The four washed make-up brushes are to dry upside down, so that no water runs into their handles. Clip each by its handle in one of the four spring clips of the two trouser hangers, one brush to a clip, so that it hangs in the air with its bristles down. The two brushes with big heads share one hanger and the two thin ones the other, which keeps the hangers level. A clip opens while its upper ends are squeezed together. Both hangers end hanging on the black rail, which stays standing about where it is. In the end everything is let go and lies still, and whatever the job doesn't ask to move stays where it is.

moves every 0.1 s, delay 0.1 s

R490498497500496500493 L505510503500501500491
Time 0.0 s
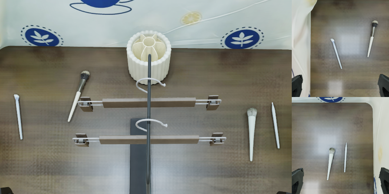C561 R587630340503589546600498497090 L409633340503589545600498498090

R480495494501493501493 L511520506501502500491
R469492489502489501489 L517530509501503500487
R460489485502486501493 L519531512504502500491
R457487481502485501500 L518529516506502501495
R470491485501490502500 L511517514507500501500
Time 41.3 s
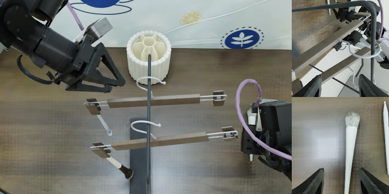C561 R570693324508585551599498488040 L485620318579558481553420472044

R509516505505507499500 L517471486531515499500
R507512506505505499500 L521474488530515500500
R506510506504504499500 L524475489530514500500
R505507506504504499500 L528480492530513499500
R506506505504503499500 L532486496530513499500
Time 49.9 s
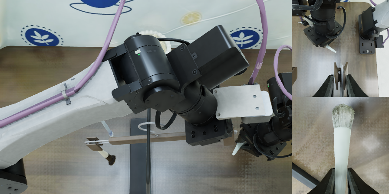C561 R556685314465594505558526423014 L534632302558582495498496400015

R475478490486516522490 L489515502502499513490
R476479490485516522490 L490514502502500511490
R476479491485516522490 L490512501502500510490
R477480491485516522490 L490511501502500509490
R477480491485515522490 L491510501501500509490
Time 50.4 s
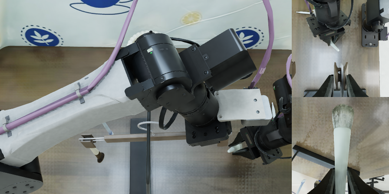C561 R550680308445583497535520409014 L533635302551586497499497400015

R477481490485515522490 L492509501501500508490
R478483488484515522490 L492508501501500507490
R483487490488511517490 L492508500502500506490
R484486492489510516490 L493506500502500505490
R485486493490509516490 L494506500502500505490
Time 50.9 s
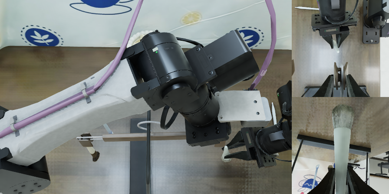C561 R544676305429570495517510402014 L532636303548588497499497400015

R485487493490509515490 L494505500501500505490
R488488494492508513490 L494505500501500505490
R489487495494507512490 L495504500501500504490
R489487495494507512490 L496504500
R489488494493507512490 L497502500
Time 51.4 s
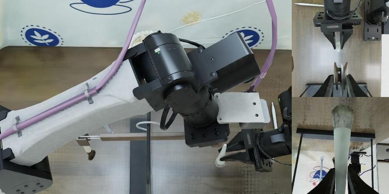C561 R541674303421561496507502400014 L531637303544590498499498400015

R489488494492507512490
R491489496494505510490
R493491498497503508490
R494492499498502506490
R495493499499501505490
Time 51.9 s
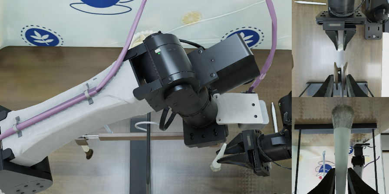C561 R539673301416555497502496400014 L531637303544590498499498400015

R495493499500501505490
R496493499500501504490
R496495499500501504490
R497497500
R498499500
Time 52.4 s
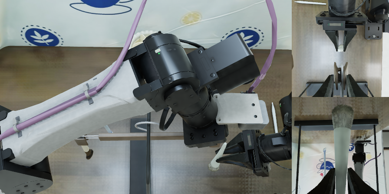C561 R538671301414552498500496400014 L531637303544590498499498400015

hold
hold
hold
hold
hold
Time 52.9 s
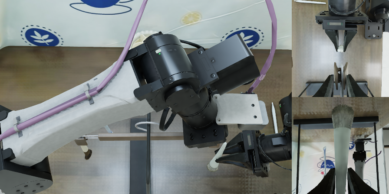C561 R538671301414551498500496400014 L530637303543590498499498400015

hold
hold
hold
hold
R497501499 L501498500
R494501499500500499490 L501498500
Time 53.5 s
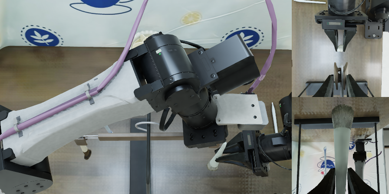C561 R538671301414551498500496400014 L530637303543590498499498400015

R491499498 L501498500
R490498499 L501498500
R489497500 L501498500
R489496501
R489491502
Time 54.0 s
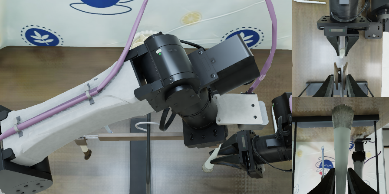C561 R534670300414551497501497400014 L531637303543590498499498400015

R491486503
R494483504
R497479506
R499479507
R500483504
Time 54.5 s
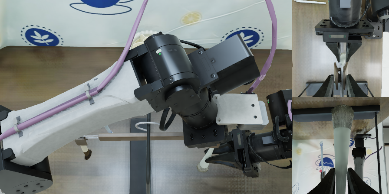C561 R531665300413550498500495400014 L531637303543590498499498400015

R500490501
R500494501
R500495502
R500495503502499498490
R501495503503499498490
